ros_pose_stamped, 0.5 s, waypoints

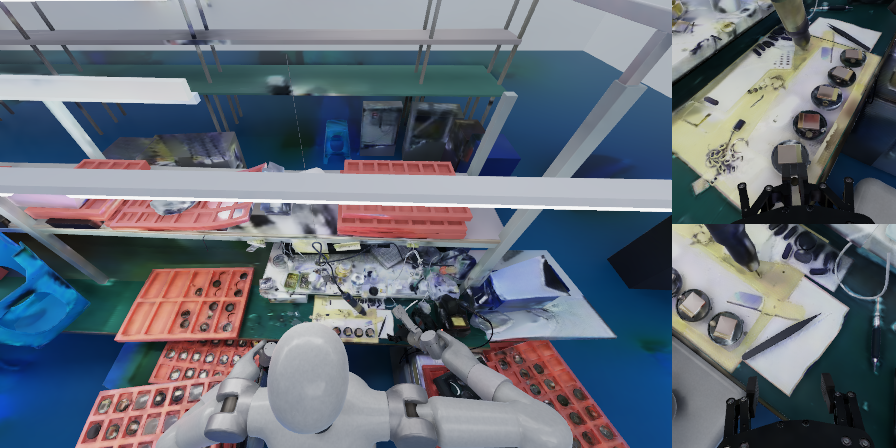R 335 -289 73, 44 37 -82, 63 -78 -1, 59. L 321 59 47, 49 -71 -50, -82 -57 0, 6. Camera -56 -49 1276, 65 3 -76, 3 -100 -1
right_pose: {position: {x: 0.3350, y: -0.2893, z: 0.0734}, orientation: {x: -0.899, y: -0.317, z: -0.283, w: 0.104}}
right_gripper: {position: 0.0592}
left_pose: {position: {x: 0.3213, y: 0.0592, z: 0.0465}, orientation: {x: 0.768, y: -0.403, z: 0.441, w: 0.230}}
left_gripper: {position: 0.0064}

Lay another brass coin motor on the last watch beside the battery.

right_pose: {position: {x: 0.3350, y: -0.2892, z: 0.0734}, orientation: {x: -0.899, y: -0.318, z: -0.283, w: 0.103}}
right_gripper: {position: 0.0600}
left_pose: {position: {x: 0.3305, y: 0.0493, z: 0.0384}, orientation: {x: 0.768, y: -0.402, z: 0.443, w: 0.229}}
left_gripper: {position: 0.0000}
